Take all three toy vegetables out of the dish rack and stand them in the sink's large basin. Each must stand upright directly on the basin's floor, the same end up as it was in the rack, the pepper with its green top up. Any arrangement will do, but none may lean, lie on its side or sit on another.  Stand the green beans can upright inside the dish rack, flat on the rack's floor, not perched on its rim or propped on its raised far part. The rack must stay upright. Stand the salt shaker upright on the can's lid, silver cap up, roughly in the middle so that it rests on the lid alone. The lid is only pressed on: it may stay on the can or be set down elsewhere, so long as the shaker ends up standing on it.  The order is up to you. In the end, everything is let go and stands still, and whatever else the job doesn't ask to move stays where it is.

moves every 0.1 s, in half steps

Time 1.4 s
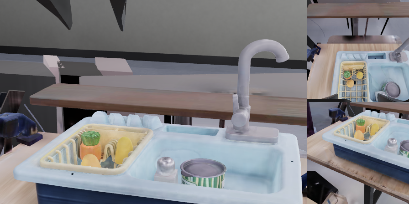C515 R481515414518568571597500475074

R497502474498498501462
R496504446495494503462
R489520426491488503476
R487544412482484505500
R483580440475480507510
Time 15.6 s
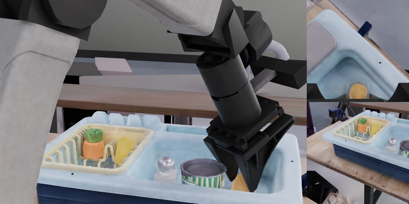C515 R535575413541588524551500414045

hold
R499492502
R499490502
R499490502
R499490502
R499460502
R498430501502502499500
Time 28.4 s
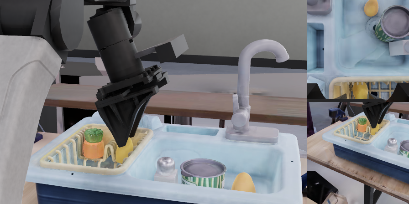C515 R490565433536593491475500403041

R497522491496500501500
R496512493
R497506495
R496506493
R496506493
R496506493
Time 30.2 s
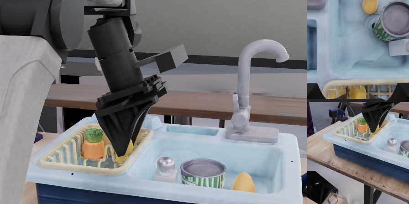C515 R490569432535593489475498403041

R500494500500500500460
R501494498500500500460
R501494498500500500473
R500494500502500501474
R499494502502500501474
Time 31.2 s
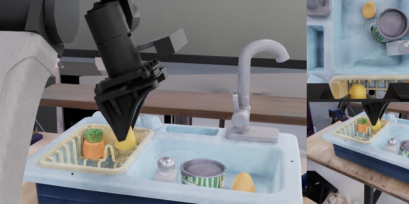C515 R490560432537593495475505403027

R501416502518500495490
R501444498512500495490
R500480494
R502504494
R501510496
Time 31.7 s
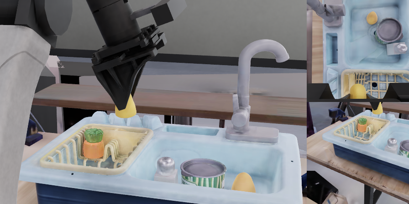C515 R490549432539592504475514404027

R503510497
R503510497
R502510499
R502510499
R502510499
R502510499
R502510499
R501510498
R500510500
R500510500
R500508500
R500508500
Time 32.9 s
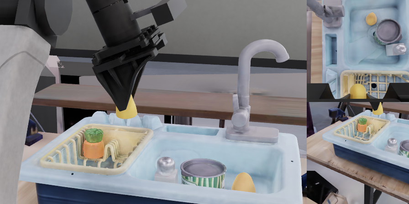C515 R490550432539592503475514404027

R500506500
R499506502
R499504502
hold
hold
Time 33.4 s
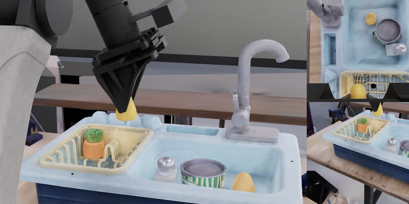C515 R490550432539592502475513404027

hold
hold
R525500493496494501490
R551500484494488500490
R570502477491480501490
R585502474491478501490
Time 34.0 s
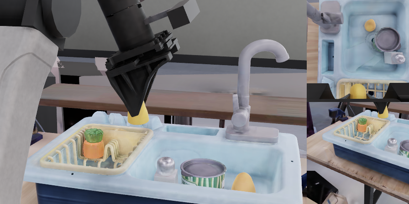C515 R497551429539592499478509403027

R580518479491472503490
R567534485491468503490
R546558493490466505490
R532570499492468506490
R520554508496474505490
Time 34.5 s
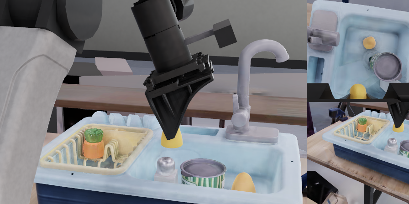C515 R508560423537593495491499400027

R512544514501480502490
R509536519504484501490
R506534514504486501490
R507530512504488501490
R506522514506490502490
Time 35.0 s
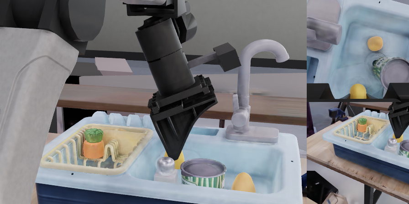C515 R509568424537593496498496400027

R505518512506492502490
R505516512506494502490
R503516509506496502490
R503516509505496504490
R503516509505496504490
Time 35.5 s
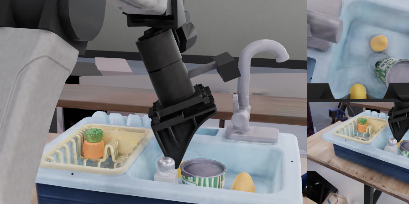C515 R509572424537593497500497400027

R503514509506496502490
R504510507
R503506505
R504500507
R504498507
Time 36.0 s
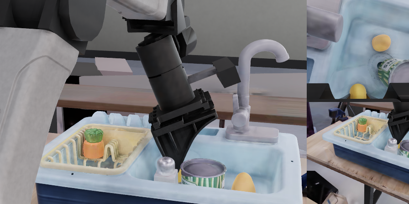C515 R509574425537593498500497400027

R503498505
R503498505
R503498505
R501496502
hold
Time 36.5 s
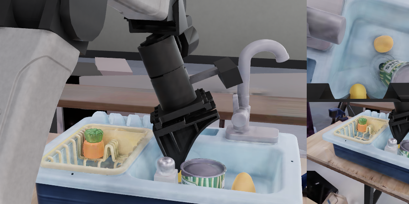C515 R510574425536593499501499400027

hold
hold
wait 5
R500498500500500500516
R500496500500500500516
R500498500500500500515
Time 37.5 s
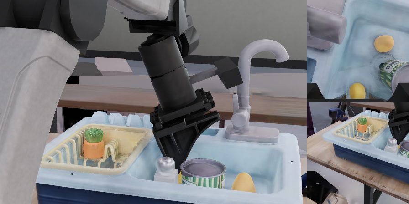C515 R510574425536593499502499400042

hold
hold
hold
hold
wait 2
R500468500
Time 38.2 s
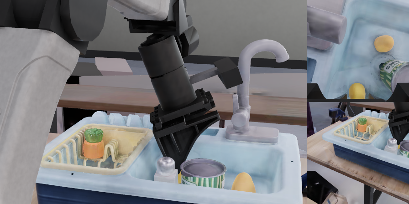C515 R510574425536593499502499400041

R500440500
R500406500500494500500
R497390497500488500500
R474414475495484503500
R453442456490482505500
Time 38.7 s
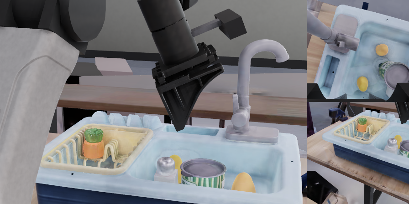C515 R511556428538592506505505400041

R431476439486480506500
R421486438488480505500
R411492450495478503500
R412494467499480502500
R414496488502480501500
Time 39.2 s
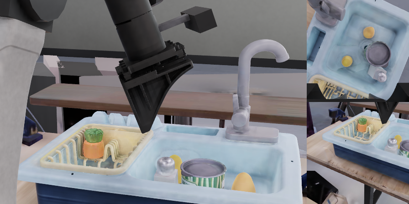C515 R496553416535594503518497402041

R418496508504482499500
R420500528504484499500
R423502539504486499500
R434500551504488499500
R444500560502490499500
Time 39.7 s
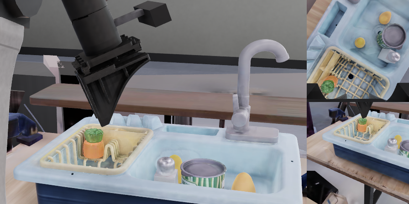C515 R482552420534594510530499405041

R464506550501494498500
R471514539496494499500
R477516528494496498500
R479512533496496499500
R478510531496496499500
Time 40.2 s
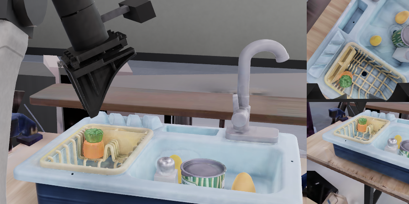C515 R476551429533593513535501406041

R483512522
R485512516496496499500
R485514514
R485512516494496498500
R485512521496496499500
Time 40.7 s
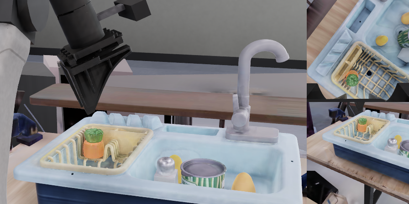C515 R474551434533593515538501407041

R485514521496496499500
R488516513494496498500
R489514507494498498500
R491514503494498498500
R491514501
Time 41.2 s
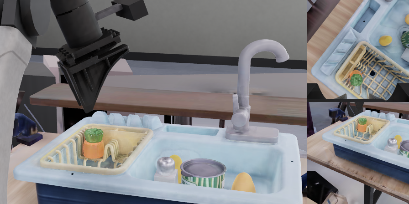C515 R473551435533593515539501408041

R493514502
R493514504
R495512503
R498508501
hold
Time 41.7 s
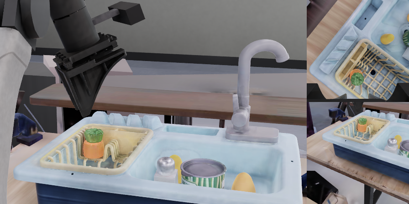C515 R472553435533594513540499408041

hold
hold
hold
hold
R513514506502506501500
R522528511502508501500
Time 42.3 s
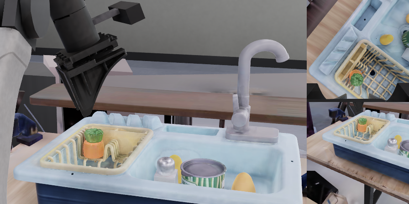C515 R472553436534593513539499408041

R527538515502512501500
R529544515499512502500
R529540513499512502500
R520538508500508500500
R511532504
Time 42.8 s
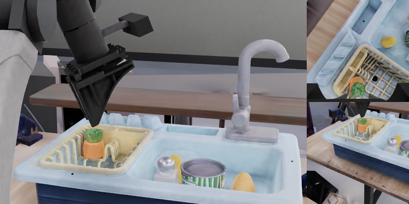C515 R476558437534593511535498406041

R504530501
R501524502
R501520504
R501518502504504499500
R503510503506504500500
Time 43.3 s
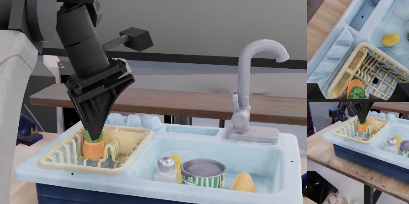C515 R476564437534594509534496406041

R505502504506504500500
R503496503506502500500
R503492503506502500500
R504492501
R504492501
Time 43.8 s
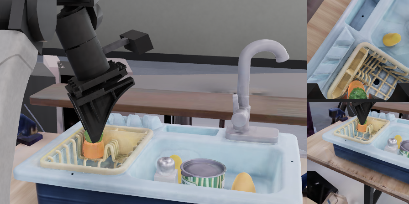C515 R476565437534594509533497406041

R504492501
R502490501
R500488500
R500490500
R500494500
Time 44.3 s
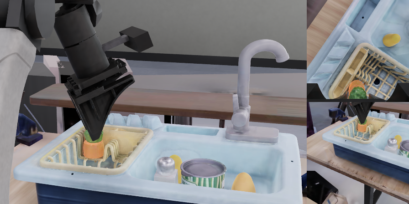C515 R476564437534593511533499406041

hold
R499504498
R498504499
R498504499
R501504498
R501504498
R501504498
R498504499
R498504499
R500504500498500501460
R501504498498500501460
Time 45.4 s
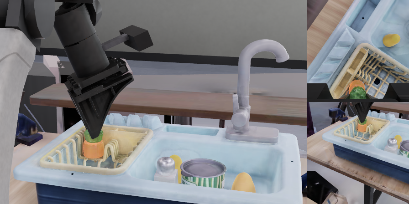C515 R476563437534593511533499406028

R500504500498500501472
R498504499498500501475
R498504499498500501476
R500504500498500501476
R499476502502500501490
R499448502507500498490
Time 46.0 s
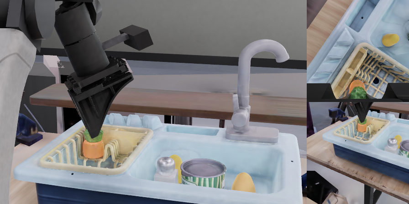C515 R476562437534593511533499406025

R499414502511500497490
R498392499514500496490
R500400494511500497490
R502422488507500496490
R501464482
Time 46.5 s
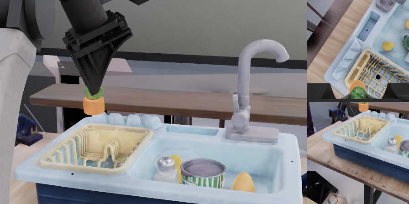C515 R476545439535591521533509406025

R501488482
R502498488
R504498495
R502496499
R504496501
